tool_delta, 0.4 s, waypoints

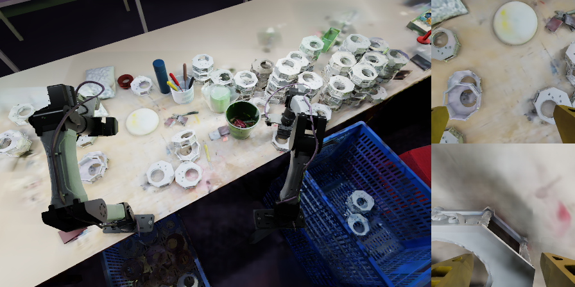R 339 946 611, 0 100 -2, 24 2 97, 58. L -407 663 440, -5 87 49, 100 2 5, 94. Camera 979, 1 87 50, 100 -1 0

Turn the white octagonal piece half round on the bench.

R498502506499500502487
